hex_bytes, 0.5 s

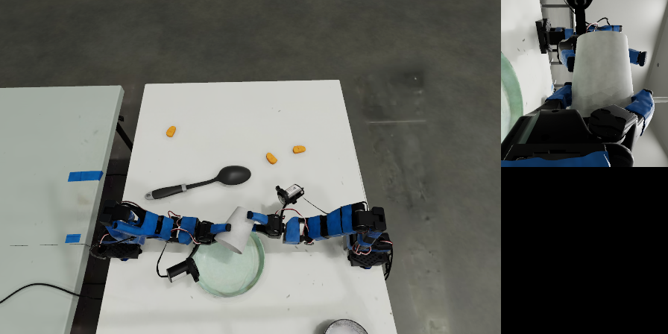R -15 695 214, -100 1 8, 1 100 -2, 75. L -45 700 187, 100 -2 -8, -2 -100 0, 70. Camera 844, 0 88 47, 100 1 0

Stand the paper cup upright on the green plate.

89A8356577EE84273F55A7F67F880F85381977D719
